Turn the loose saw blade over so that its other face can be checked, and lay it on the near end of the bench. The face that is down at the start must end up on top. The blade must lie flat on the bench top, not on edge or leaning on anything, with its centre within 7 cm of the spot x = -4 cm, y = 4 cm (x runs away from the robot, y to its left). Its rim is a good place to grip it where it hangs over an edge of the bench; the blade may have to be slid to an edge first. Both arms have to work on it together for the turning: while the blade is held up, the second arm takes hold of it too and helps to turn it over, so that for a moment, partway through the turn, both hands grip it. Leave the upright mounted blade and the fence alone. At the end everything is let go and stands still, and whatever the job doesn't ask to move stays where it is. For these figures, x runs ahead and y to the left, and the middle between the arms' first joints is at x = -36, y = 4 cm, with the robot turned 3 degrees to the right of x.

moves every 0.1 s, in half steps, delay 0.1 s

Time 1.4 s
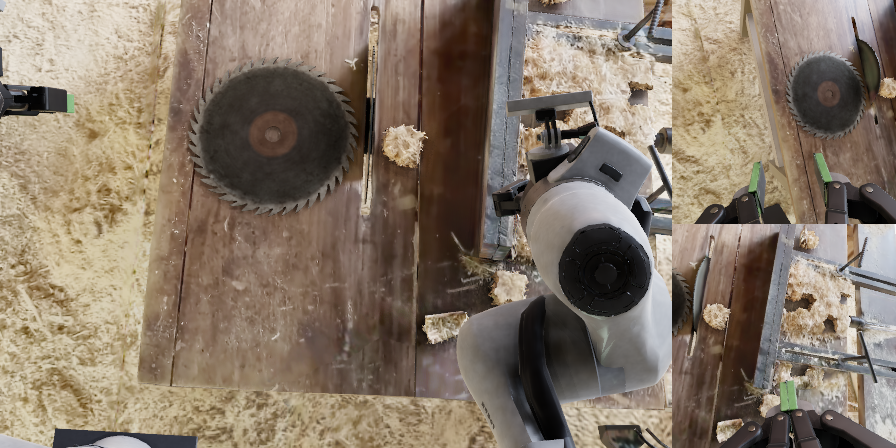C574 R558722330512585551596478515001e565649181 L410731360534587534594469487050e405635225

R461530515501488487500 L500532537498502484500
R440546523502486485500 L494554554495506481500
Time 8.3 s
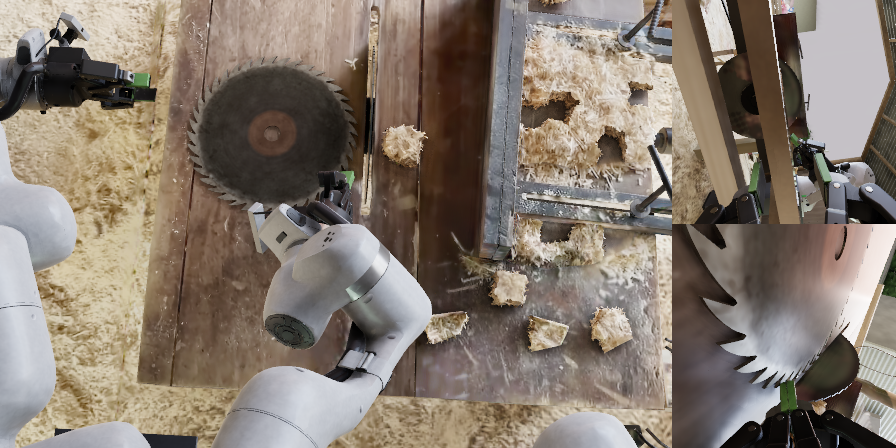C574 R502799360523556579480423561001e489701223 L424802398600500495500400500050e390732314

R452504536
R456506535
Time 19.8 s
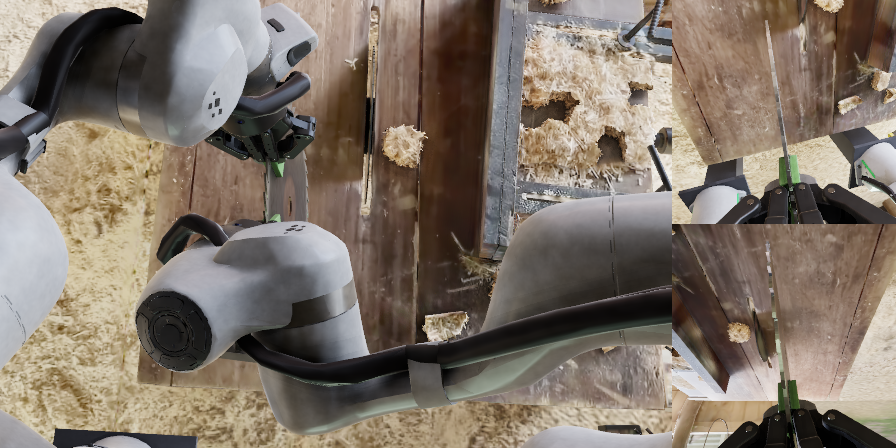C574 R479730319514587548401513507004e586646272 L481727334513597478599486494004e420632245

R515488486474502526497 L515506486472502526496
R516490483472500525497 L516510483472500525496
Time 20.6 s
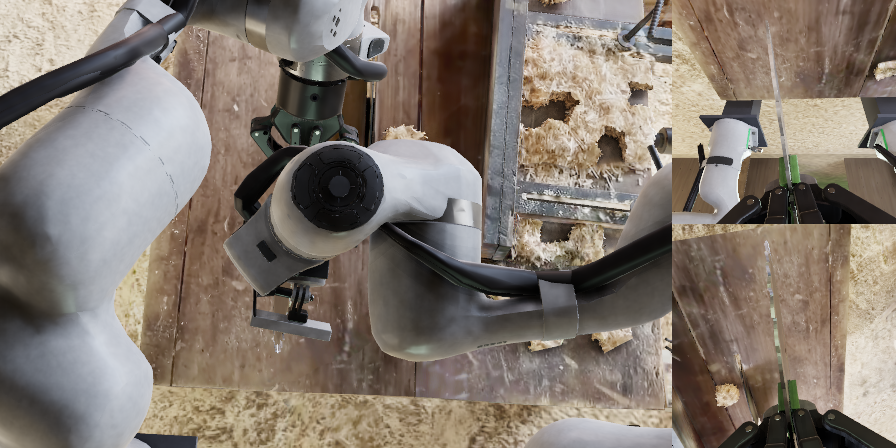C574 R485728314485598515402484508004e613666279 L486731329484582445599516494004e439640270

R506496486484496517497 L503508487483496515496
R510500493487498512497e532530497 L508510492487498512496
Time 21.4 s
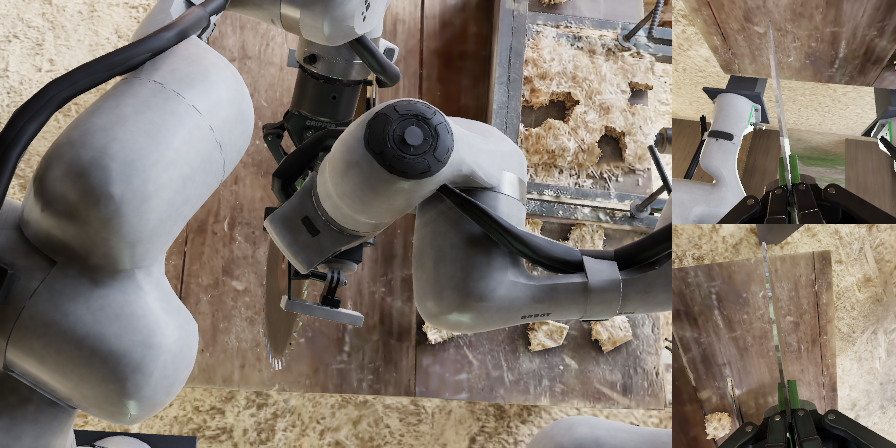C574 R487729312472596501404472507004e622675280 L487734327476571434596527495004e445646278

R496494495 L497500497
R496496495 L497502497
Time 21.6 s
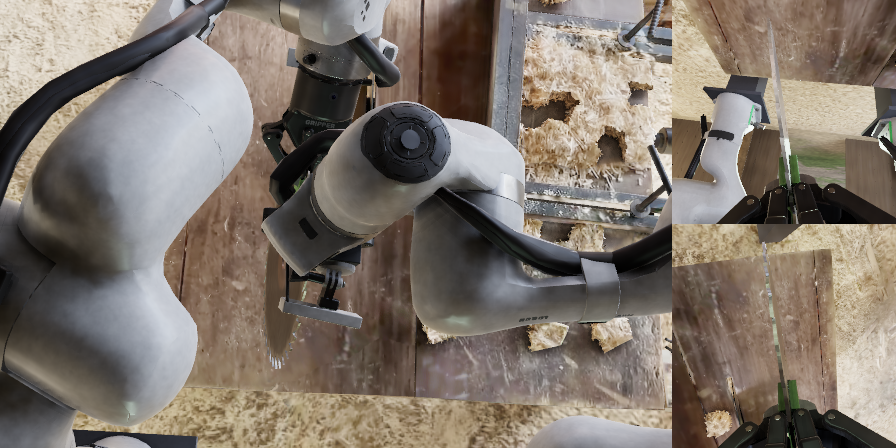C574 R487729312472596502404472507004e621675279 L487734327476571434596527495004e445646278

R497496497
R499496498
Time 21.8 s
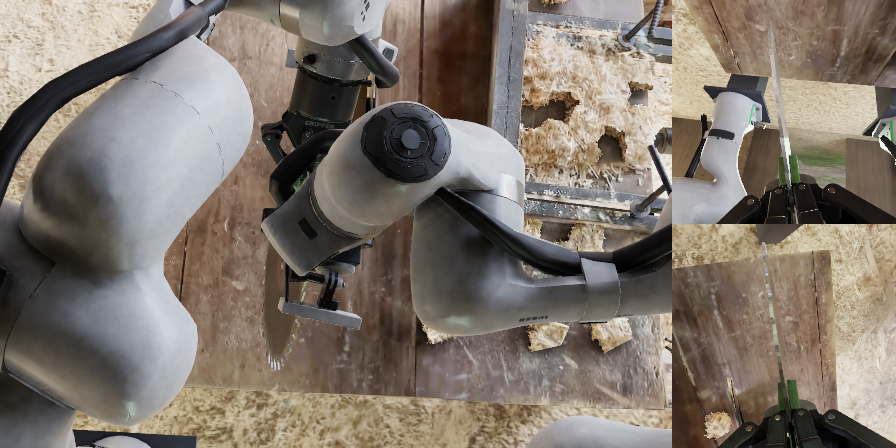C574 R487729312472596501404472507004e621675279 L487734326476571434596528495004e445646278

R499496498
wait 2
L501502502502500499540
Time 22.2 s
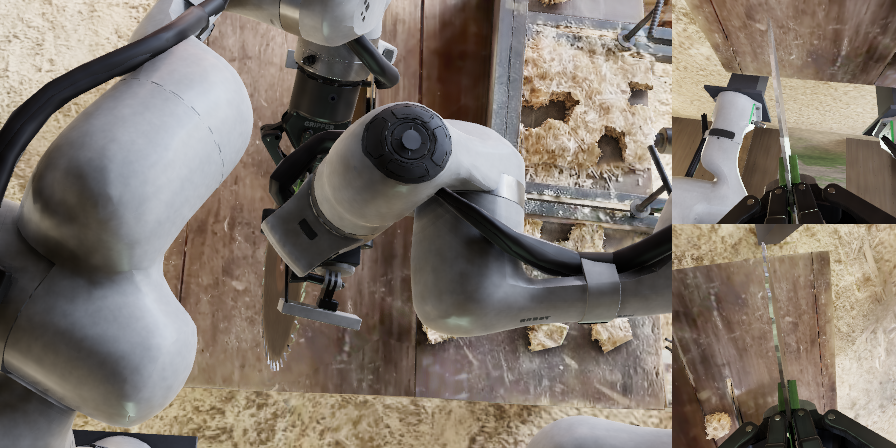C574 R487728311472596501404472508004e622675280 L487733326476571433596528495004e445646278

L501502502502500499540
L500496506500500500540
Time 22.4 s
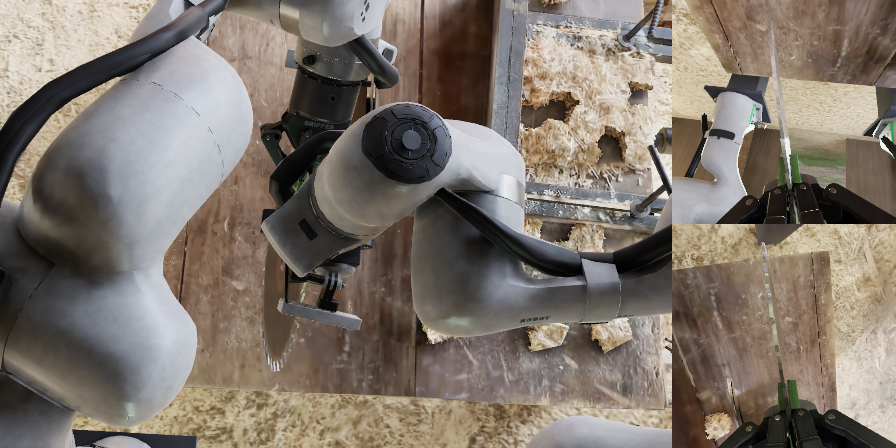C574 R487728311472596501404472508004e622675279 L487734327476571434596528495010e445646278

R500500506 L502486506498500499540
R498502507 L495466528498500499540
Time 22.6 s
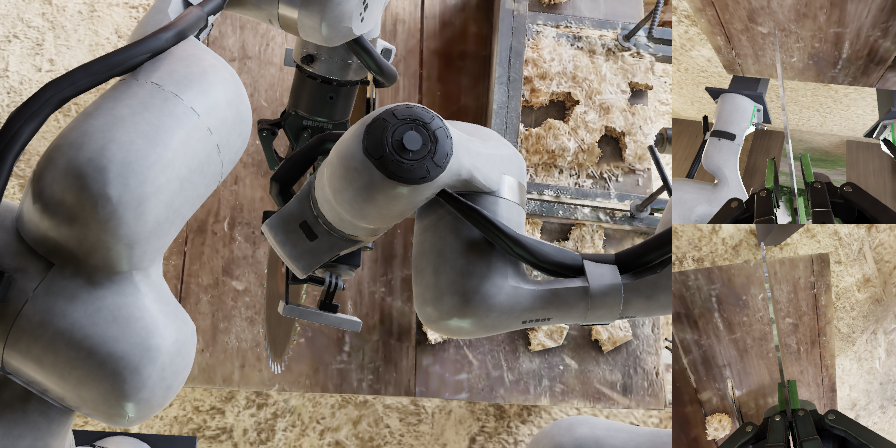C574 R487728311472596501404472508004e622675279 L486733327476571434596528495030e445646278

R497502505 L488452545498500501540
L489456541498500501540
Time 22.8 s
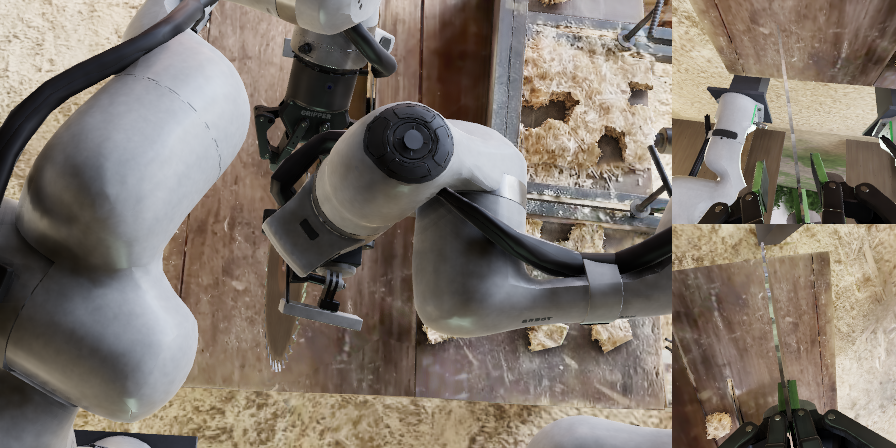C574 R487728311472596501404472508004e622675279 L485730330476571434596528495049e445647279

R496500499500504500497 L481462535500500500533
R494498500501508502497 L467464532498500501523
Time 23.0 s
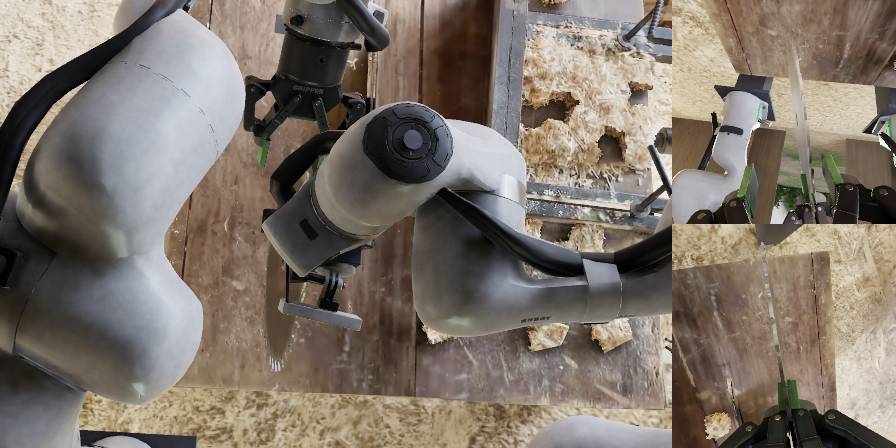C574 R487728311472596501404472508004e622675279 L484726335476571434596528495068e445648282

R493500498501510502497 L455456540498500499514
R492502494501514504497 L447462534
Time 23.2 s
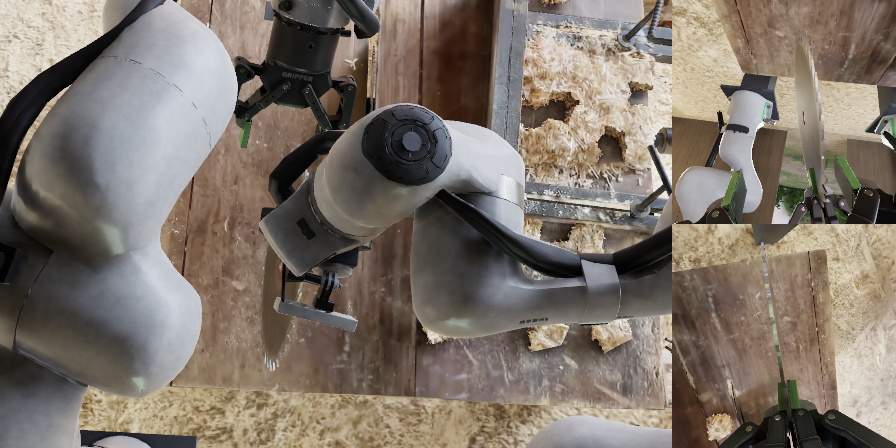C574 R486728311471596502405471511004e621675279 L479722338476571434596528495085e445649283

R492502494501518504497 L441474521
R490500494501520504497 L437478513
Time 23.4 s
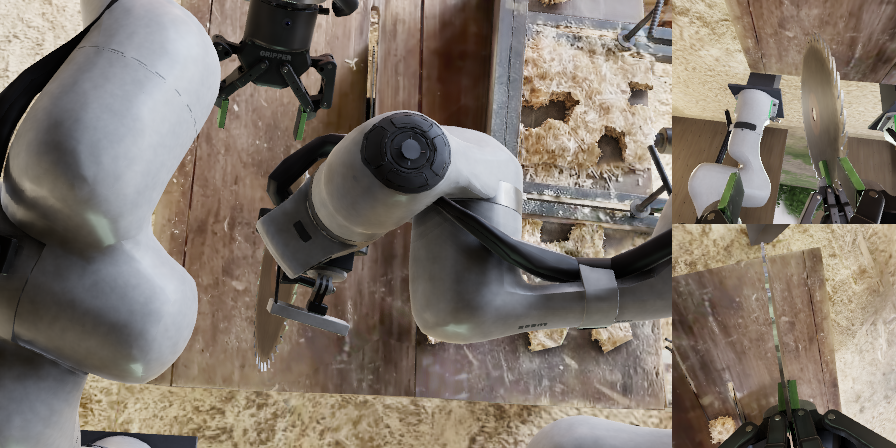C574 R485728311470595503406470516004e621674279 L474718341476571434596528495087e443649284

R495500497501512502497 L462486506
R493502496503514503497 L461490501
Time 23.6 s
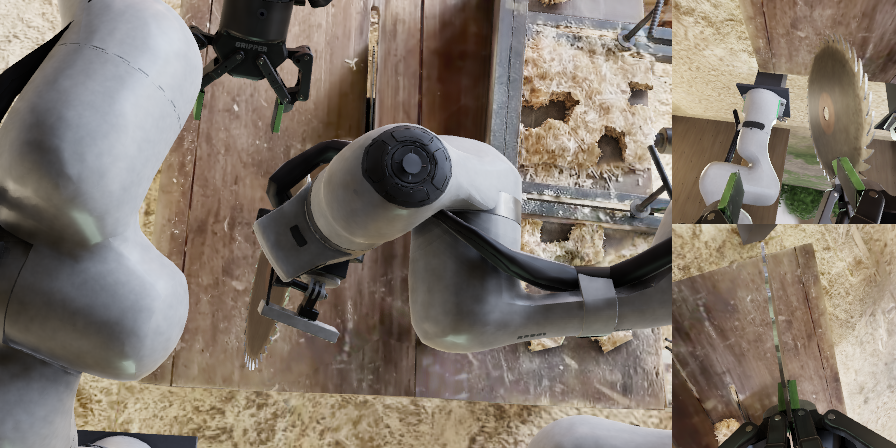C574 R484728310469595505408469522004e621673278 L467716343476571434596528495087e442648284

R490502493504522505497 L449494498
R489504489504526505497 L426490502
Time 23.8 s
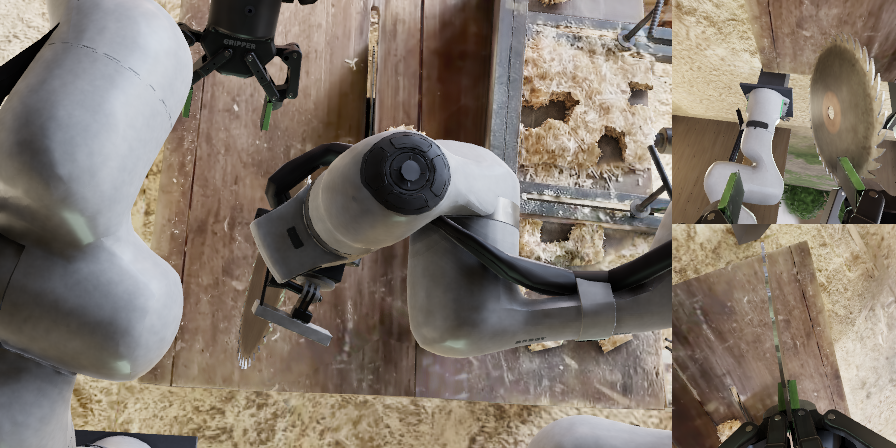C574 R483728310468594508410467527004e621672277 L464716343476571434596528494087e440648283

R494502493501514502497 L454490500
R495502497503514503497 L460494497
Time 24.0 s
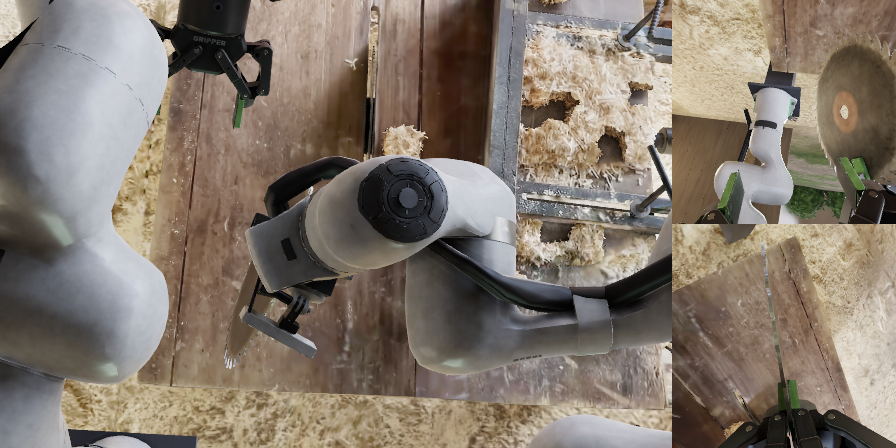C574 R482729308468594511412466534004e621670276 L456714344477571433596527495087e438646282

R493504496504522505497 L453498495
R490506486506526507497 L426494496
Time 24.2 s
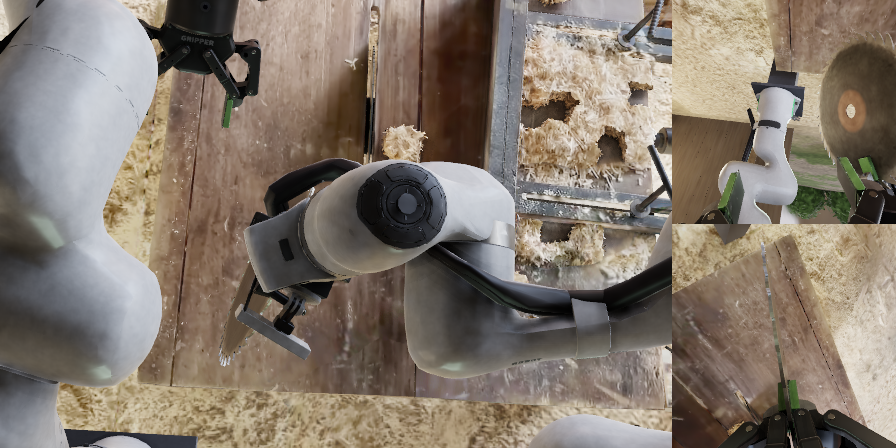C574 R481729308467593513415465539004e621669275 L452714343476571433596528494087e436645281

R495504491503514503497 L453494496
R494504493504520505497 L463494496
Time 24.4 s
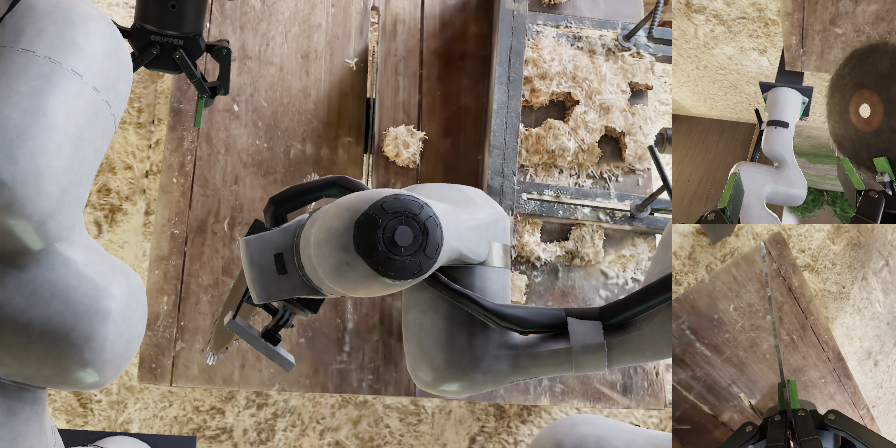C574 R480729306467593517419462545004e620667273 L445713343477571433596527495087e434644279

R491508490504532507497 L459498495
R487514477509538510497 L448496494
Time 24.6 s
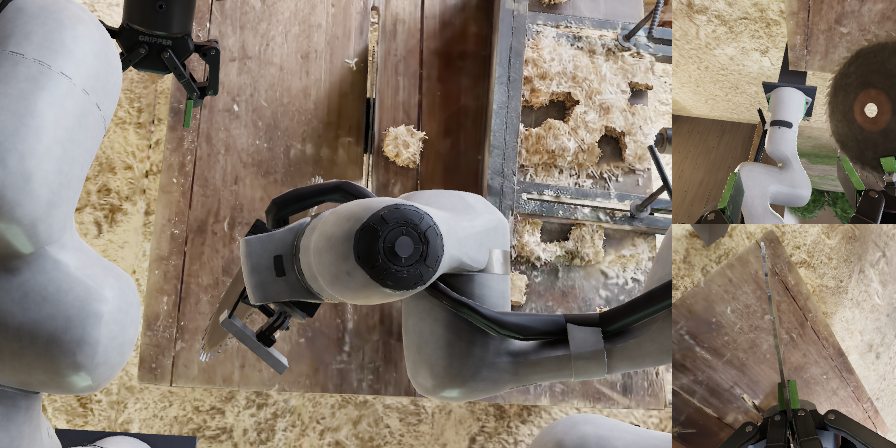C574 R480730306466592520424461552004e620665272 L442713343476571434596528494087e433643278

R491516474510536507497 L457494495
R497514480511536509497e479452454 L487496497
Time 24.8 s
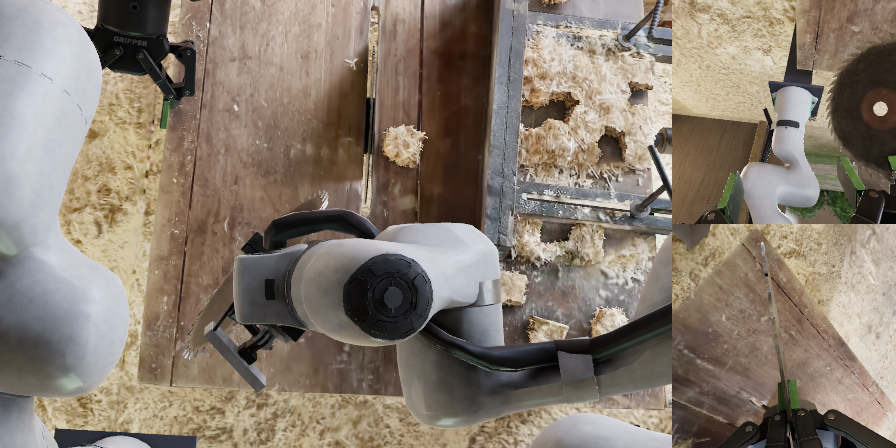C574 R478731303467590527433457560004e618661269 L435713342477571433596527495087e431642277

R499518482513538509497e473452456
R499522475515536508497 L504502499
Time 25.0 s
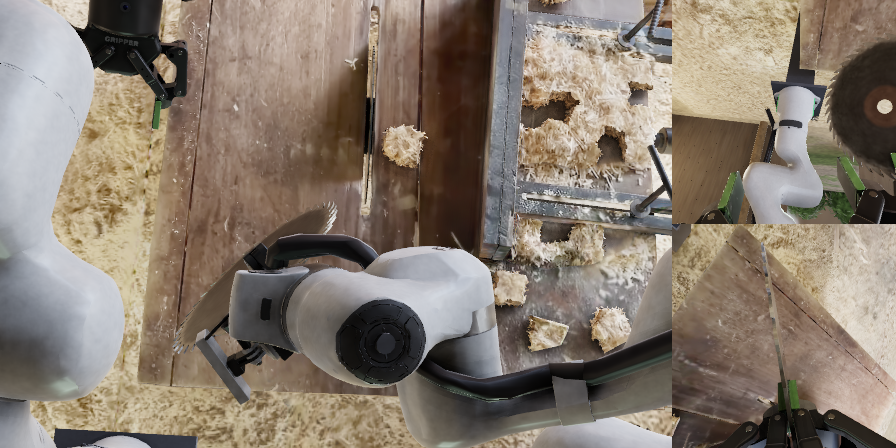C574 R478733301468588534443453567004e615656265 L434712342476571434596527495087e431642277

R503526474515536508497
R508528475515534508497
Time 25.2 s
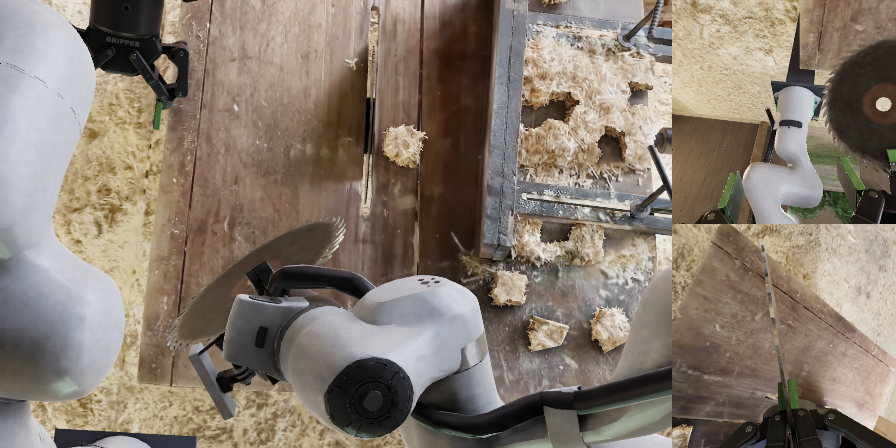C574 R478736297471586542453449572004e612651261 L434712342476571434596527495087e431642277

R510532476519534507497
R516538475521534507497
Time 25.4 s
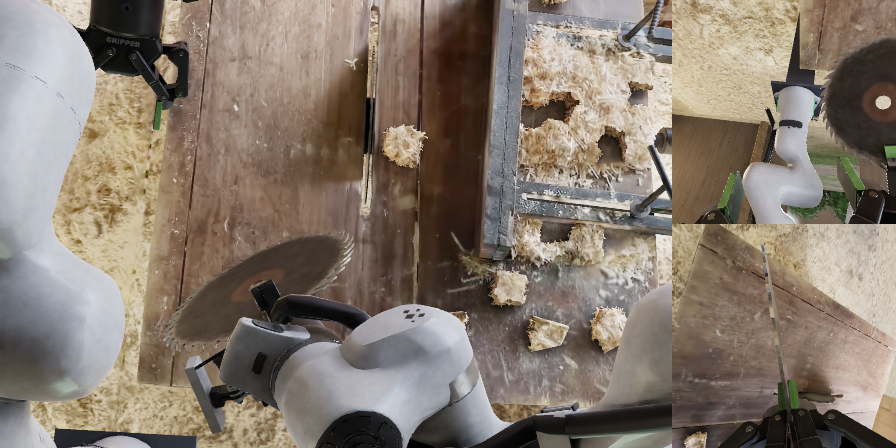C574 R478739294474583550464444574004e608648258 L434712342476571434596527495087e431642277

R517540472522534506497
R524546473522534506497
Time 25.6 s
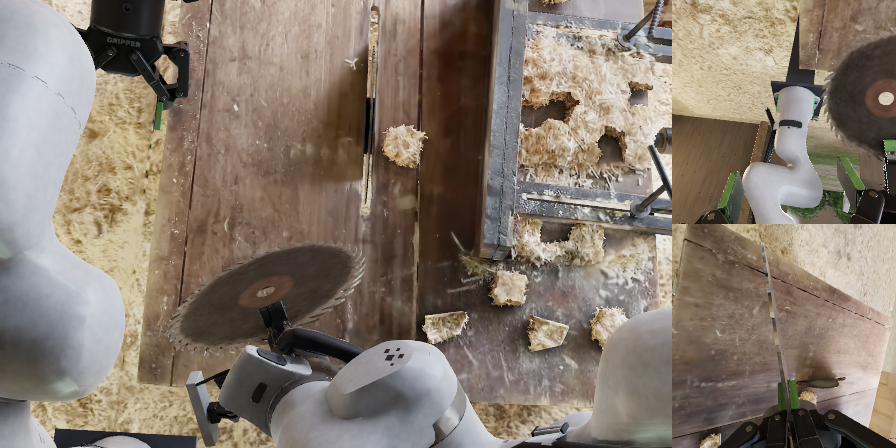C574 R480743291478579558474438574004e602643255 L435713342476571434596527495087e431642277

R528550474524534504497
R528552474526528503497
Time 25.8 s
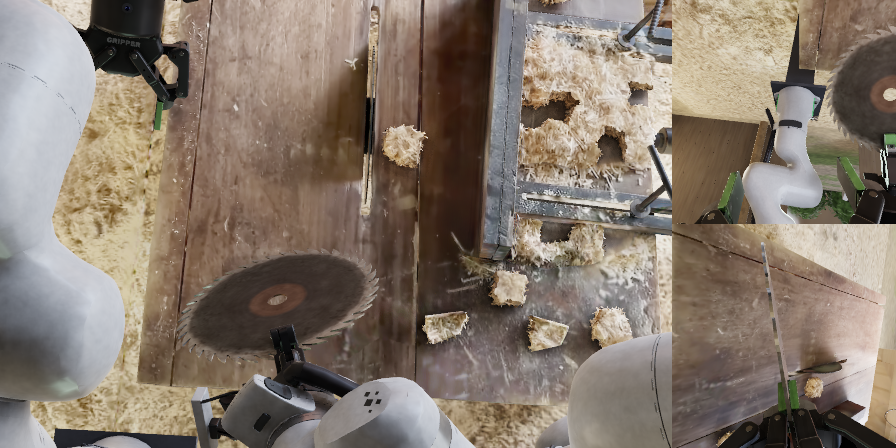C574 R482749287485574565484433572004e595639252 L435713342476571434596527495087e431642277

R528552475527526501497
R521536486521518500497
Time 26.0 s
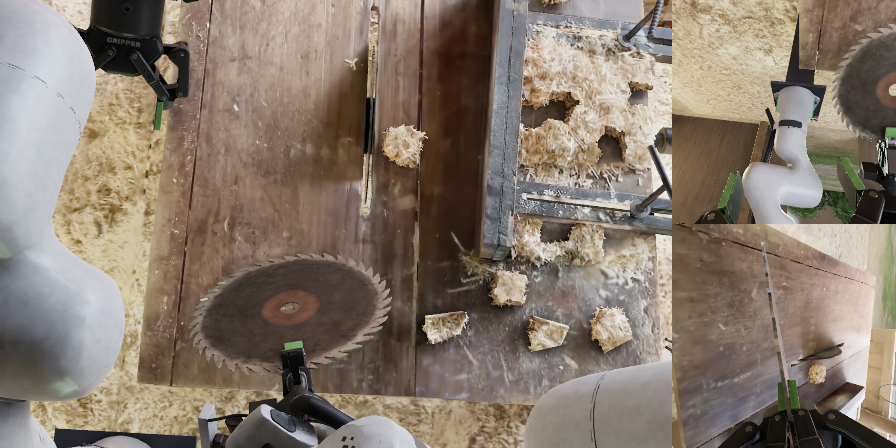C574 R485754284490568572492427568004e584636248 L435713342476571434596527495087e431642277

R522536490521518500497e408488476
R523540487523518502497e396494461
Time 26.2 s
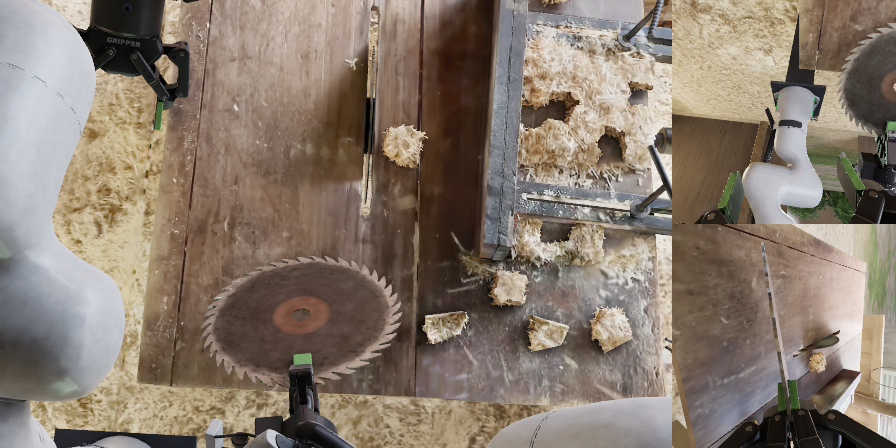C574 R487759281495564577496423563004e574634245 L435713342476571434596527495087e431642277

R530544488524518497497
R522550483526516497497
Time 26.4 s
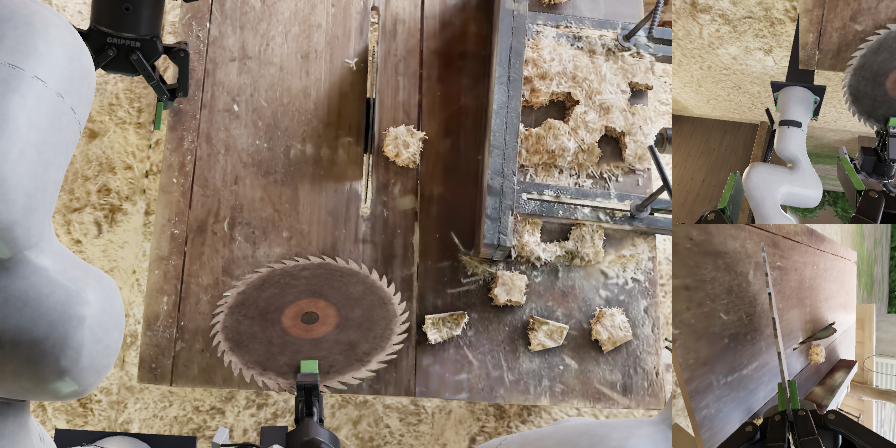C574 R490764279499558582500418558004e565633241 L435713342476571434596527495087e431642277

R518548489527516499497
R523546492526514497497
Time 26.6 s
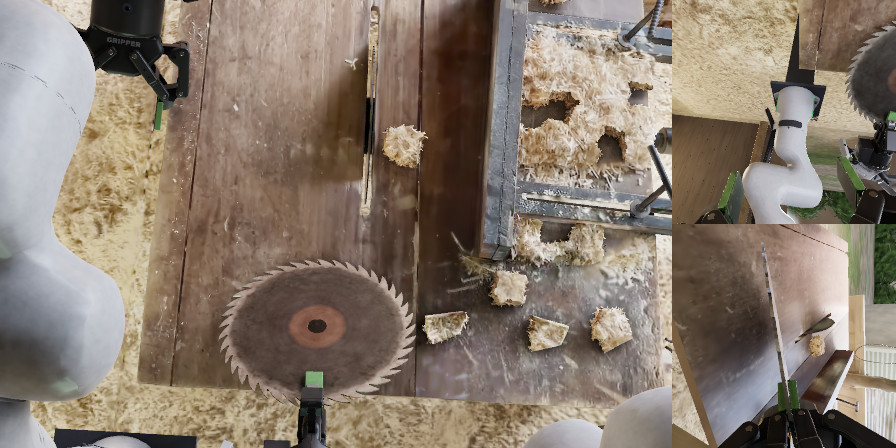C574 R491769277503552585503415552004e552634231 L435713342476571434596527495087e431642277

R515550487528512496497
R507550490530514496497
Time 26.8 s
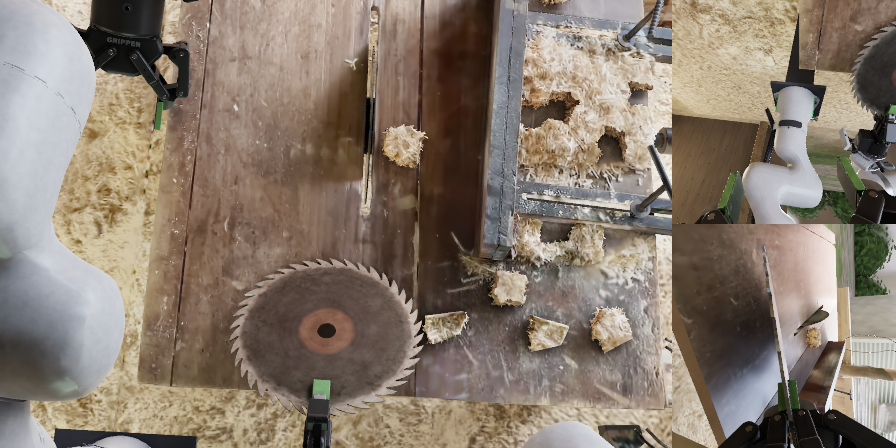C574 R493775274507544589504410544004e539639220 L435713342476571434596527495087e431642277

R511546495528512496497e418582369
R504552493530510496497e429606358
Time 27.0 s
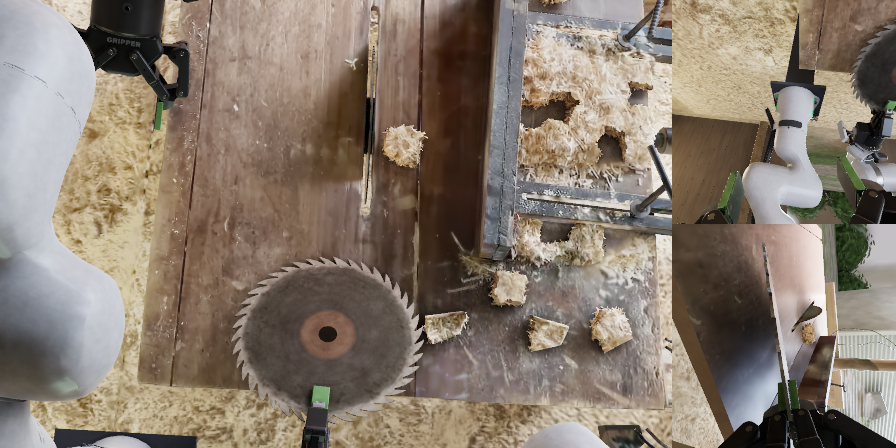C574 R493781273511535593504406535004e530646209 L435713342476571434596527495087e431642277

R496548493532510495497
R496540501526510495497
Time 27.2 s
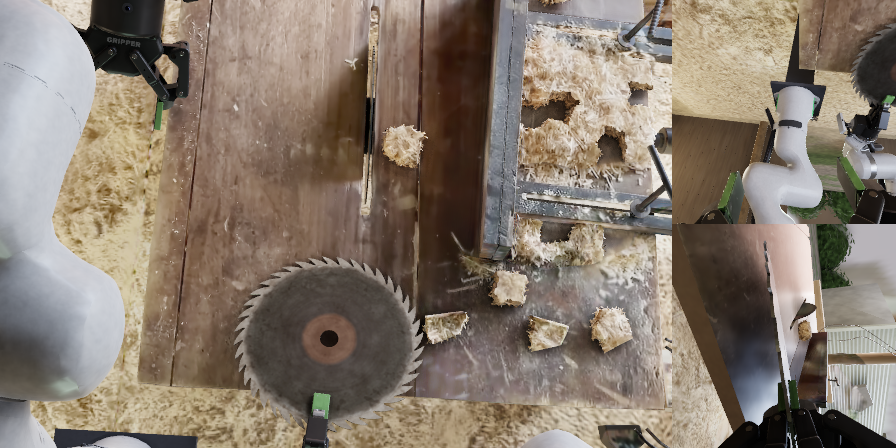C574 R493786271513527596504404526004e523657195 L435713342476571434596527495087e431642277

R498538509524508495497e467602426
R501530510524506495497e485598432
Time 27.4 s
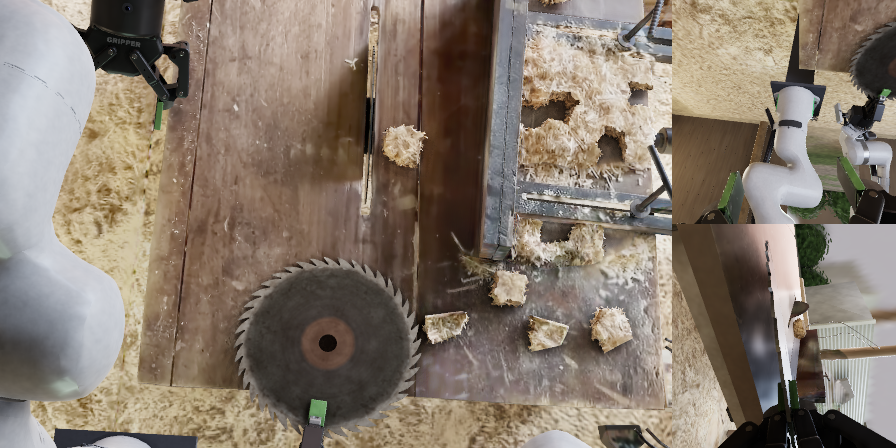C574 R492792270516518597503402518004e518668186 L435713342476571434596527495087e431642277

R502532506526504495497
R503530503526502495497
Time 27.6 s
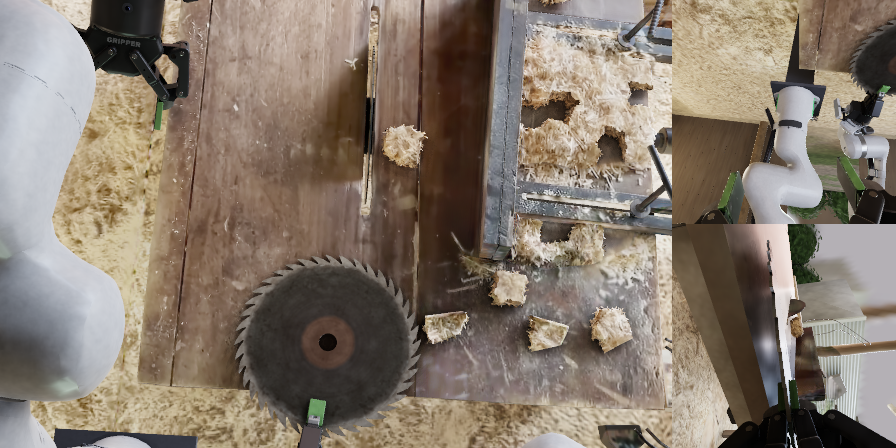C574 R491796270517511598502401511004e517677180 L435713342476571434596527495087e431642277

R500508508514504498497e502554470
R501498512510504499497e509536475
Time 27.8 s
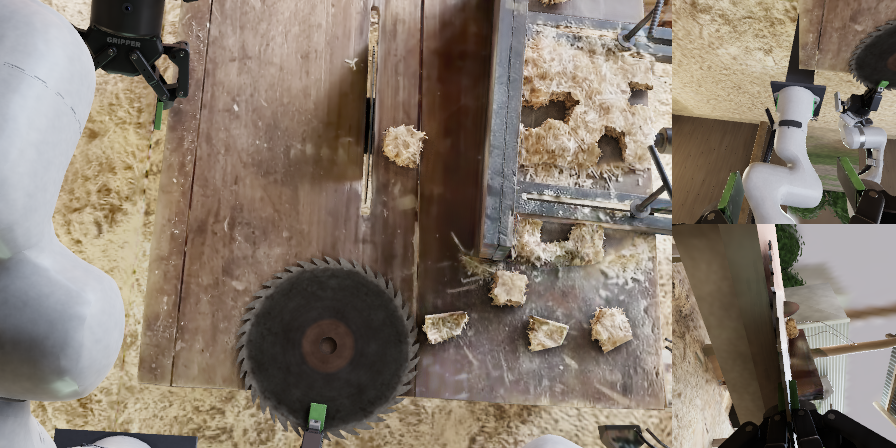C574 R491800269517504599501400504004e516686175 L435713342476571434596527495087e431642277

R506494513508502498497
R507492510
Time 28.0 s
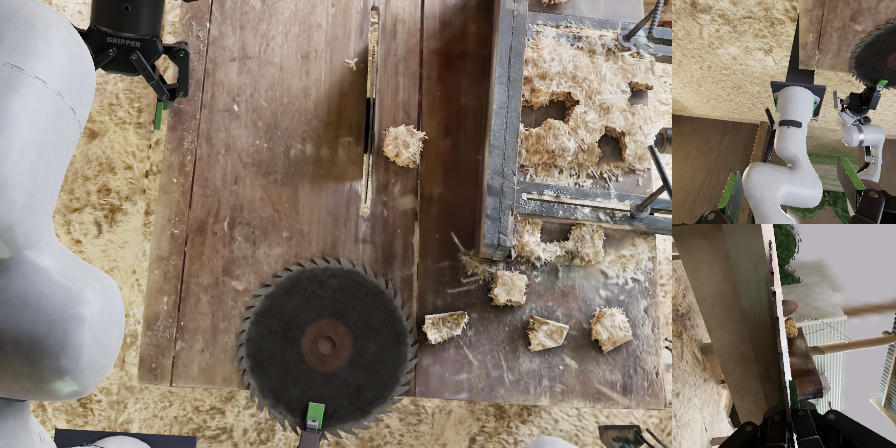C574 R491801269517502598500400502004e516689173 L435713342476571434596527495087e431642277

R505490511502504499523
R505490511500504500523
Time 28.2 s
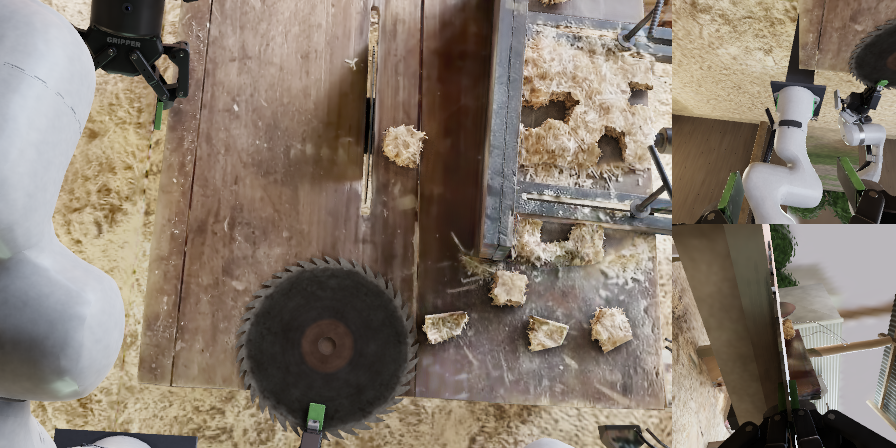C574 R491801269517501599500400501006e517690172 L435713342476571434596527495087e431642277

R505492509502502499520
R506492507502502499510e515510481
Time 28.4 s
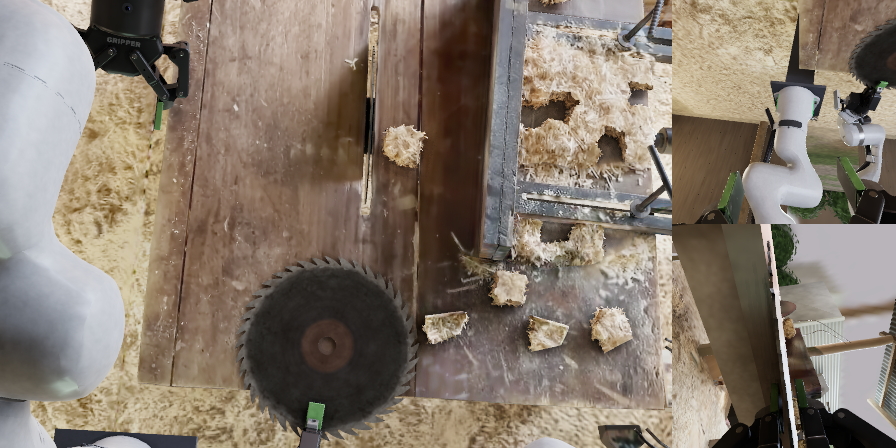C574 R491800269517501598500400502021e517690172 L435713342476571434596527495087e431642277

R498494480e527512472
R491496455
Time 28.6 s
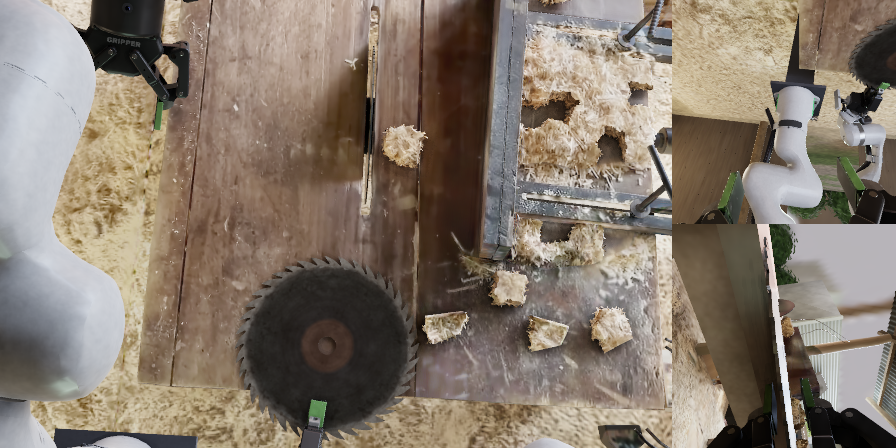C574 R491800270518501598500400501027e518690171 L435713342476571434596527495087e431642277

R493496454
R498496471
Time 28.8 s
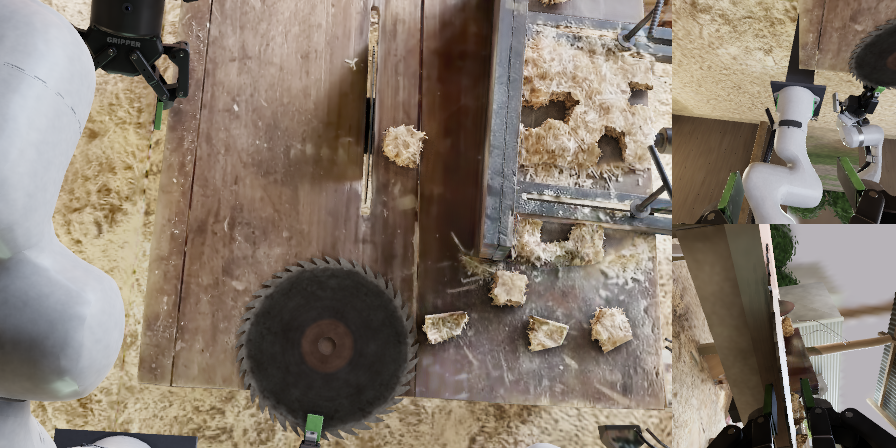C574 R490800264517501599500400501027e521691168 L435713342476571434596527495087e431642277

R497500482e515510486
R495498474e523512479
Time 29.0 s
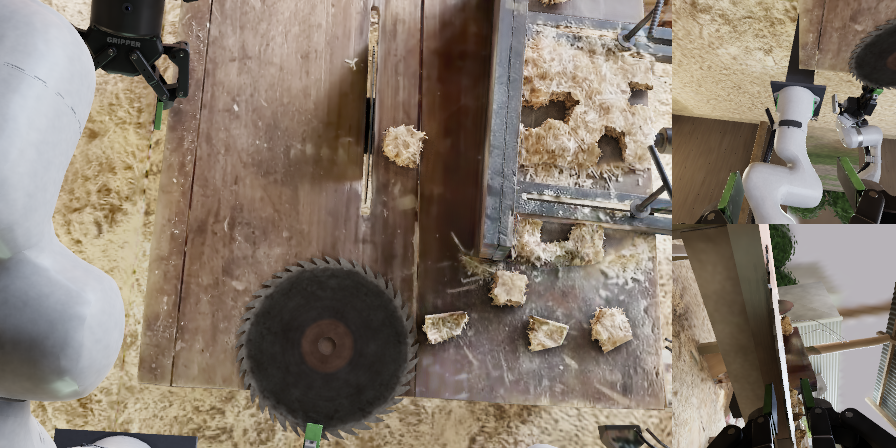C574 R490800261518501598500400501027e522691167 L435713342476571434596527495087e431642277

R497496476
R500496484
